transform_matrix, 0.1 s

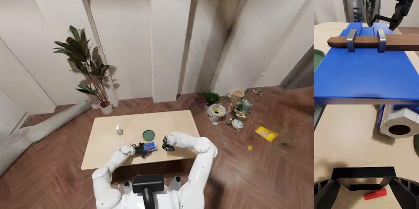R 475 -164 63, 17 18 -97, 86 46 24, 68. L 479 9 20, 19 -91 -36, -98 -21 0, 65. Camera -78 -30 1257, 68 -5 -73, -7 -100 0
right matrix: -0.485 0.857 0.174 0.475 0.871 0.455 0.185 -0.164 0.079 0.241 -0.967 0.063; gripper: 0.068
left matrix: 0.075 -0.978 0.192 0.479 -0.357 -0.206 -0.911 0.009 0.931 0.000 -0.365 0.020; gripper: 0.065

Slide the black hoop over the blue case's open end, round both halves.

right matrix: -0.425 0.899 0.102 0.481 0.873 0.377 0.310 -0.147 0.241 0.221 -0.945 0.064; gripper: 0.027
left matrix: 0.073 -0.978 0.193 0.480 -0.353 -0.206 -0.913 0.008 0.933 -0.002 -0.361 0.022; gripper: 0.023
